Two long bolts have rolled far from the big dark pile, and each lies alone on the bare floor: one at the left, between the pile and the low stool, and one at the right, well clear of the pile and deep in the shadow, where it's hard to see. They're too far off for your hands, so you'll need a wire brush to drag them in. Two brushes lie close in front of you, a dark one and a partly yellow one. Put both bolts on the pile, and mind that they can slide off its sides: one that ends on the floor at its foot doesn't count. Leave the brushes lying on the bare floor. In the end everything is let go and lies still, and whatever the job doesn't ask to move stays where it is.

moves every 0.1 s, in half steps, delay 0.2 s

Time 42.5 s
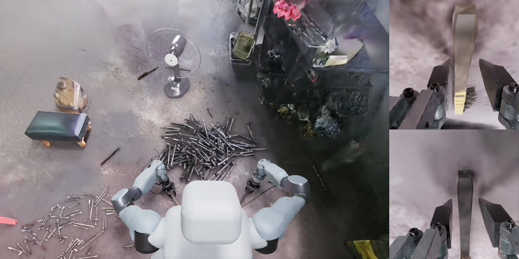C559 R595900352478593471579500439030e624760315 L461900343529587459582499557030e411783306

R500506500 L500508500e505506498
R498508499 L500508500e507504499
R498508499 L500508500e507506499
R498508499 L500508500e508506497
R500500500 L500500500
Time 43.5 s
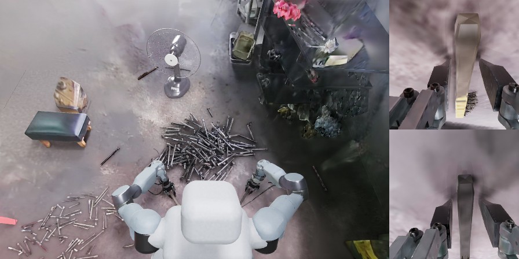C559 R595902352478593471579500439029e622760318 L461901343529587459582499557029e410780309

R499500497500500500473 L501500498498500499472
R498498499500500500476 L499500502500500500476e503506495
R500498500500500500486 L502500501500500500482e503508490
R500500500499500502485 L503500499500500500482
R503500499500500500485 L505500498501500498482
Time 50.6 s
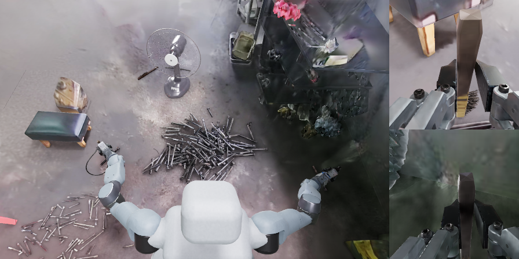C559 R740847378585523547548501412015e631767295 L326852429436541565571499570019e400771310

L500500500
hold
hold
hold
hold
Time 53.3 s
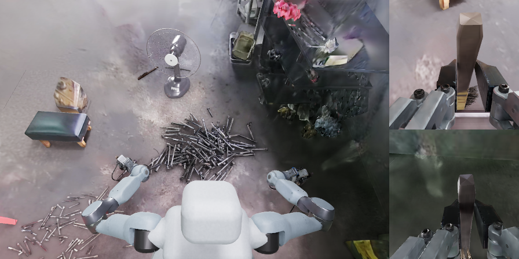C559 R688846366590538519521500402016e639759286 L369851395431551552560500580019e387768286

R455502495e491528478 L537502476e504510484
R470506494 L526502484e505510487
R487500498 L513500491
R494498504 L509500496
R498498504 L505502498
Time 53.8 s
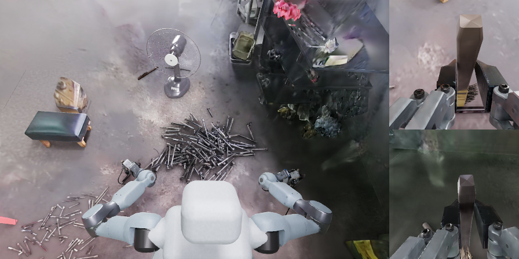C559 R678847364590539520522499402015e638762284 L376851390432552552561500579019e387769283

L504502500
L503502499
L503500499
hold
hold
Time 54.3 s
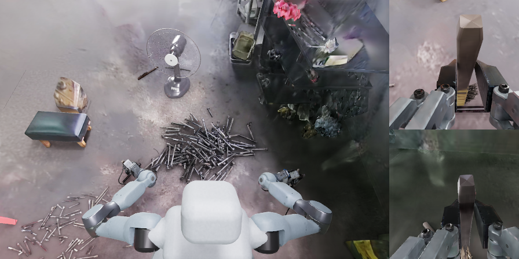C559 R678847364590539520522499402015e638762284 L377851390432552552561500579019e387769283

hold
hold
hold
hold
hold
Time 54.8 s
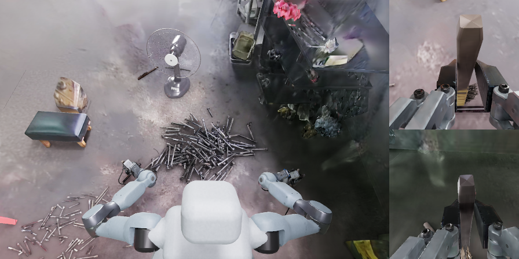C559 R678846365590539520521500402015e638762284 L377851390432552552561500579019e387769283

hold
hold
hold
R512468504 L490466506
R524436505 L479434514
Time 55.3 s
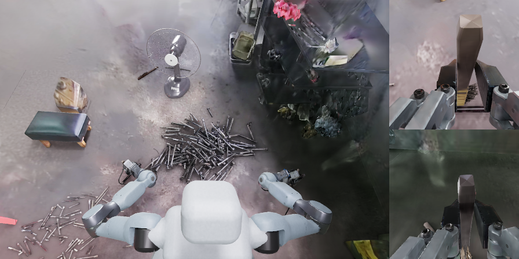C559 R678846365590539520522500402015e639759283 L377851389432553552561500579019e385766282

R498434495495500518490 L510434498490498484490
R460454482492500538490e537436454 L554456473481496466490
R429474482492498547490e530442455 L581472465479500458490
R425490476491498549490 L583484459477500457490
R426504474490498546490 L579496455476498459490e491484491
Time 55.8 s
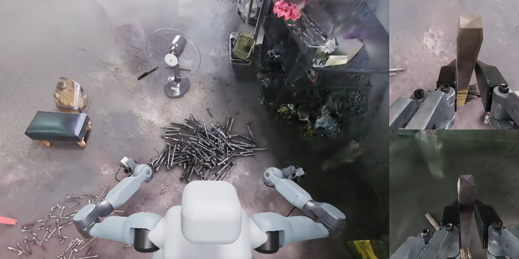C559 R669837361575565516521500402015e645748277 L387842382447575539558498581019e381759281

R428508475490498546490 L580508453476498459490e495492493
R427526472489498548490 L579524450474496458490
R434534471488500546490 L574532450473496460490
R435552469488500546490 L572550451473496460490
R437562470488500546490 L573562449473496460490
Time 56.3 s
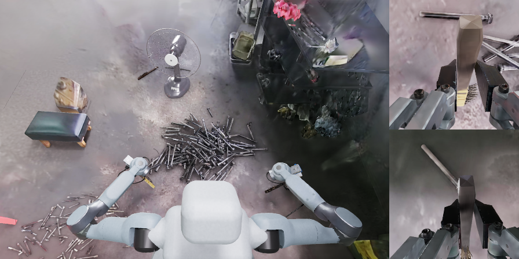C559 R649844354541591509523500403015e648739272 L407847370478596519555496583019e380757279

R441576466486500545490 L574578448472496457490e512524506
R440586468487500547490 L572586447472494457490e519534507
R437600466487502547490 L566596446471494461490
R442606464486502545490e471592490 L569604448472494461490
R440612463486502545490e458616490 L566608446472494461490
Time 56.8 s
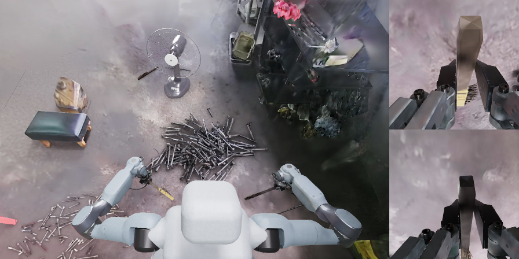C559 R629864348497600500524501403015e646745271 L429866356518598494552496585019e385765281

R442616464486504545490 L563610447472494461490
R451610468486504540490 L555606454474494467490e578582519
R457606474488504537490e425610525 L549602460477494470490e587580528
R477584479493504523490e430592519 L530578477485494481490
R490560488496506512490 L505558487492496494490
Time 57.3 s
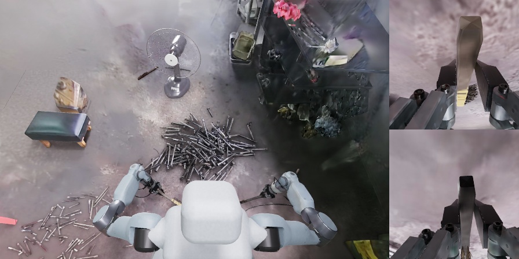C559 R610894340457589489526501403015e634770273 L448894342551582473549499587019e400782286

R506532496 L496534500
R506520501 L498524499
R504510500498500499519e481520502 L499512502500498500516e515510501
R504504497497500501519e485516499 L501504503500498500516e510508498
R501500498499502502516 L502500501500500500514
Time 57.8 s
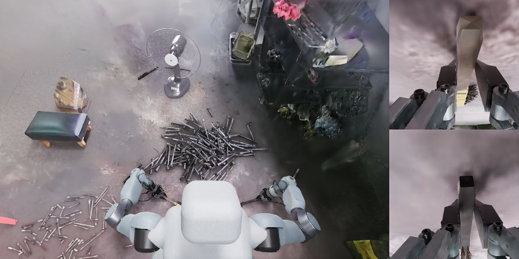C559 R609901339454588488525500403017e626780276 L448901341552581472548500588019e407788289

R507502495500500500505 L499502497500500500505
R506500496
R506500496
R507500495
R505500494
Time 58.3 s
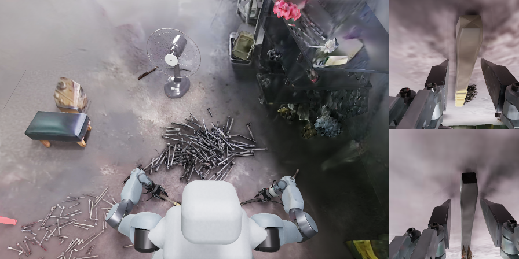C559 R609901339453587489524501403033e625781276 L448901342553580472547499588033e408788289

R505500494
R506500496
R508500497
R506500496
R506500496
R506500496
R506500496
R506500496
R506500496
R504500497
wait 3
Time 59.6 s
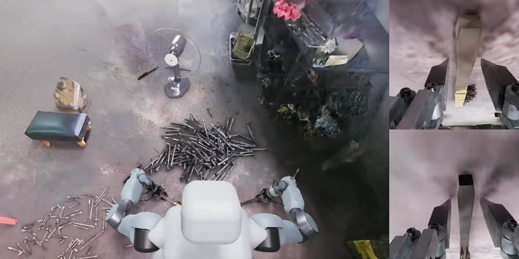C559 R609901339453588489524500403033e626780275 L448901341553580472547499588033e406787288

R500476500 L500464500500500500505
R499452502 L499428502500500500505
R502440505501500498507 L478424518510514503507
R499440506501498498507e512490468 L464436531518526505505
R519452512506492492507e508494475 L449466539521532506500
R536462527513490488500 L441490546525536508500
R554482530513488482500 L432502537524536514500
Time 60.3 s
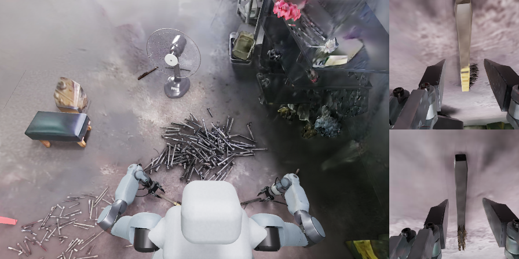C559 R612889340456589488526500403040e629777271 L442887346547584474559492580041e398778290

R535494520508492488500 L441506515515530510500e456352619
R533502519508490488500 L420506516517534511500e483336639
R551504528513486482500 L406506522521542513500e524332662
R561504531514484480500 L386504534526548515500e541352649
R559504530514484480500 L359498545533554519500e531384603
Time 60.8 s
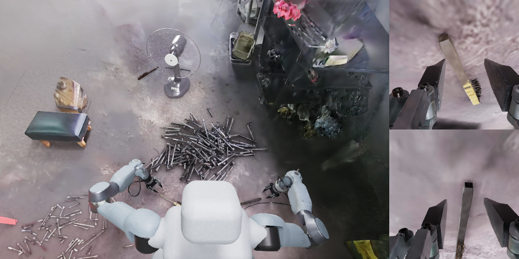C559 R626887347473596495538506408042e632773270 L438889354539590478576482563041e391752312

R557506529514484480500 L343492553536556523500e513412558
R560504528513484479500e520472510 L375492547530546520500e501450521
R558504527513484479500e523468512 L433498536524538510500
R563506525514484478500 L448502532523536507500
R558508523513484479500 L446502536525534508500
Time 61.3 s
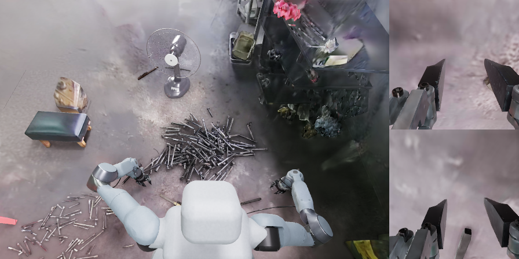C559 R643888355492600506553509416042e635769271 L412889365520598492596482520041e393738324

R557508524513484479500 L446502536525534508500
R561506526514486478500e513478509 L447502534523536507500e502488505
R561506526515486479500e512478511 L444502535523536507500e502492505
R563508523513484479500 L439502536524536510500
R561510522513484479500 L441502537524534510500
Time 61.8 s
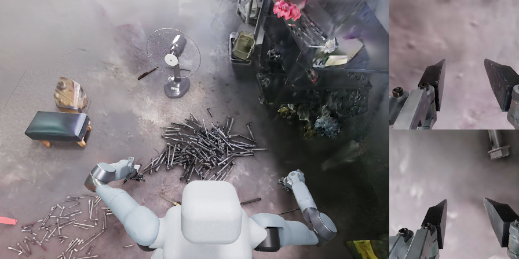C559 R657889362509598519565509424042e637766273 L400890373514599507598487486041e393737324

R561508526514484478500 L438504534524534510500
R559508525513486479500 L436506533524536510500
R558510527513486479500 L434506534522536509500
R552510522511488483500 L439504532521530508500
R545510518509490487500 L444504530519526507500e498532486
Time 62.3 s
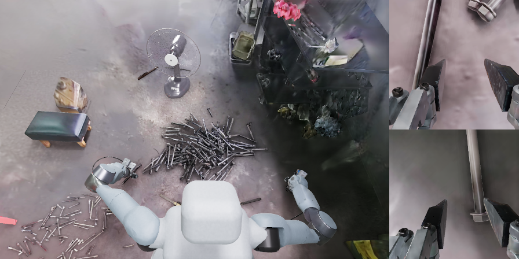C559 R675890370525591534577503437042e637766275 L384891385512595527587503451041e393740323

R533506514507492490500 L461504520512518506500e498528486
R522506509505494491500 L471500517510510503500
R509506505 L487498512506506501500
R497506501 L494500504
R495502502
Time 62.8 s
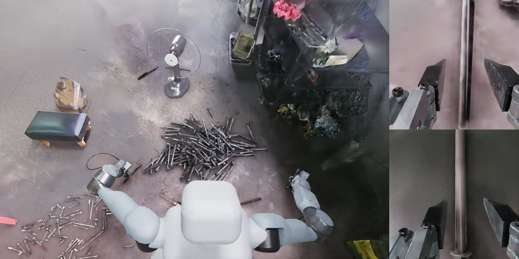C559 R683891373530587540581499441042e636767276 L376891388513593534580510441041e393744321

R495502502
R495502502
R495502502
R495502502
R496502500
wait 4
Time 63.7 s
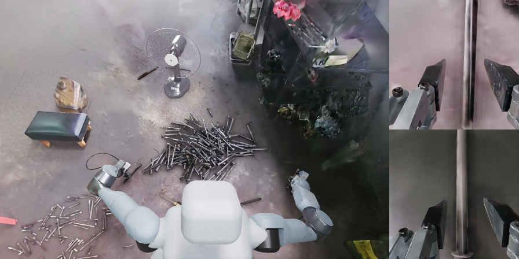C559 R682892373530587540581499441041e635769278 L377892389513593533580510440040e394747322

R505516507499504502494 L507518504496502498495
R508530515499506502494 L513532505496502496495
R510528516500504500495 L508532506
R511518510 L496520503500502500500
R513514505501502498493 L496516504500502500492
R510514507500502500493 L496514507500500500492
R508514506500502500495 L497514505500500500494
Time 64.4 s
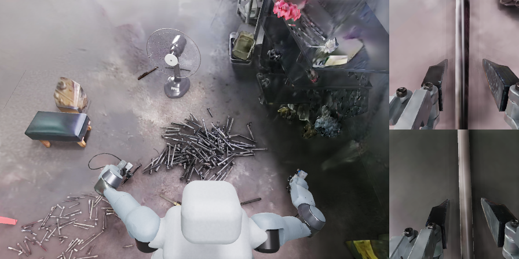C559 R683898376531587539579500439032e631773283 L380898390516593532579507439033e399754322

R510510507 L496512504
R509510505 L497512505
R509510505 L497512505
R507508504 L498510504
R505504503500500500470 L495504502499498502470
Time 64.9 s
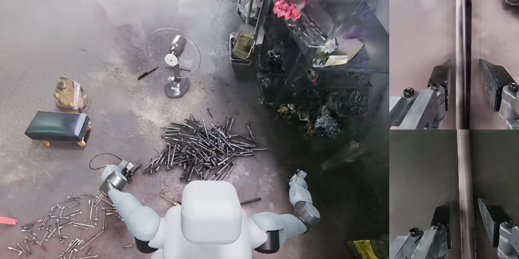C559 R684901378531587539579500439030e628775287 L380902391517593532579507439029e402759322

R504500500500500500470 L498504499499500502470
R503498499500500500482 L501502498500500500481
R502498501500500500486 L501502498500500500484
R501498503500500500486 L499502497500500500484
R502498501500500500486 L499502497500500500484
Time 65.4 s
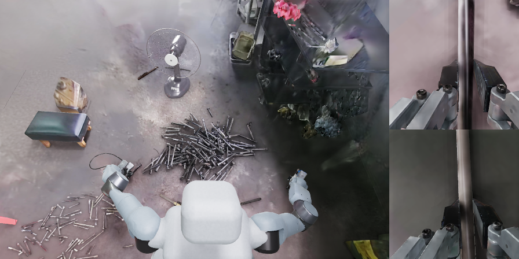C559 R685901378531587539579500439015e629774287 L380902391516593532579507439016e401757322

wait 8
R500464500 L499472497
R500428500 L501440498
R477406515503492499490 L518414509499496497490
R444406528504486502490 L539410515500494496490
R407416538504480506490 L572414521500494491490
R398420543502476505490 L587418524500492491490e463424479
R394426545503476504490 L594424527500492491490e470442476
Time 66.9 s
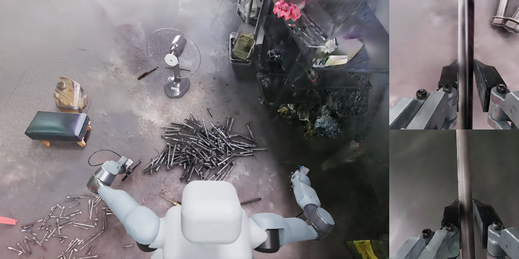C559 R673880381525587541584501446015e638763277 L387882393516594531581506442016e392737322

R390432545504476504490 L604426534502490487490
R383446546504478504490 L611438538503492490490
R382458548503480504490 L610448535502492492490
R375472553503480504490 L615464534500492491490
R369482555503480504490 L620472538502492492490e512508513
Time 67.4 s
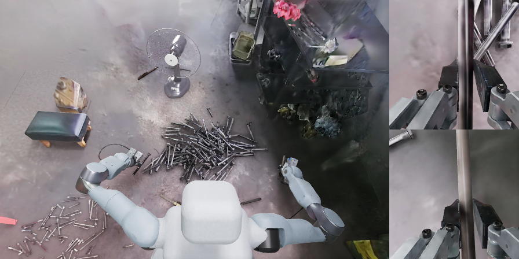C559 R649867391516587546592504462015e641759276 L409869399518593533586501449016e389728321

R367490550502480505490 L621480536501494494490e516520517
R371492551504482504490 L622486534499494493490
R375492553503482504490 L622490534499494493490
R371494551503482504490 L619490535501492494490
R372490554503484504490 L615492534501492494490
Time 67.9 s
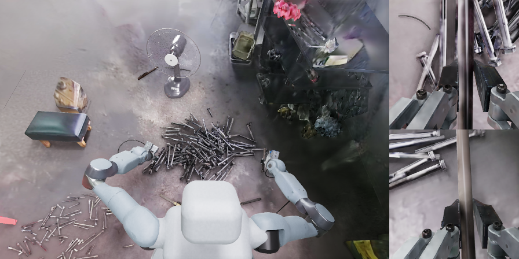C559 R617865403505587548597507478015e635766284 L438865408521592534589496456016e394730327

R371492551503482504490e468516560 L616492532499494493490e538534531
R373492552503482504490e467510566 L613490534499494493490e543536531
R378494550503482504490 L613490539501492494490
R375494551503482504490 L613490539501492494490
R376494550503484504490 L613490537501492494490
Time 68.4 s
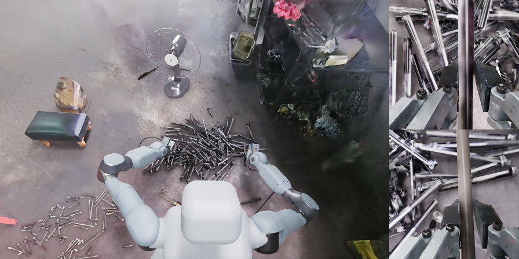C559 R581864416493587550599510495015e624772300 L471863417523591535592491462016e408737337

R375492551503484504490e450502573 L606490538500492496490
R375494551501482503490e447492578 L608490539500492496490
R384498551502484501490 L599498539501492494490e571536524
R391506548503486504490 L592508535500492496490e571540518
R421522532501492503490 L561524526501494498490
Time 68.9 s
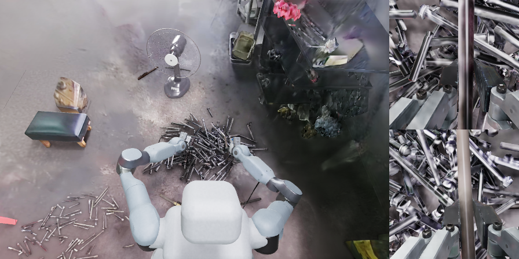C559 R553864427485586549599513509015e612774314 L497862425525590536594487468016e423743344

R451534522e457492541 L544530520
R453532508e469488534 L517528515
R456524503 L510522512
R462508501 L503510508
R468500497500496504490 L497502505
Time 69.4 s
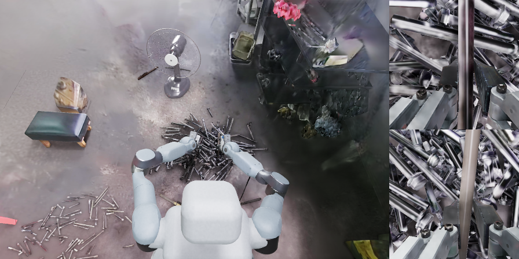C559 R544870433485586549599512511016e603774323 L508868428525589537594486470016e435750347

R468496497500496504490 L497498505
R468496497500496504490 L497498505
R468496497500496504490 L497498505
R468496497500496504490 L498498504
R468496497500496504490 L498498504
R468496497500496504490 L498498504
R468496497502496505490
R468496497502496505490
R467496495500496504490
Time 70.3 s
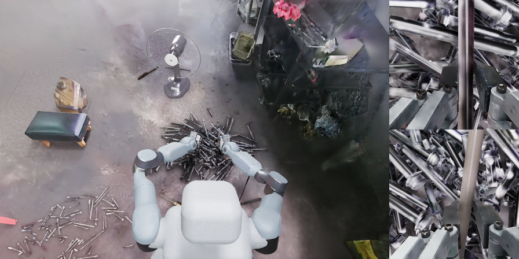C559 R544871433485586549599511511016e601774324 L508869428525590537594486470016e436751347

R467494495500496504490 L498498504
R466494496500496504490
R466494496500496504490
R476482486500496504490
R483472476500496504490
R488472478488494501490
R500480487477492497490e501456538
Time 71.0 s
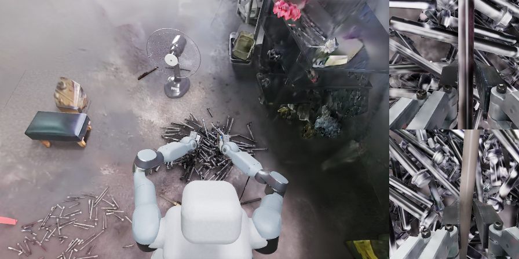C559 R541869429482587546598513514015e601770327 L508869429525589537594486470016e436751347

R494478508475492496490e480436566
R493484514476488495490
R492494512474488494490
R508500515472488488490e389346614
R520504526483490485490e366376587
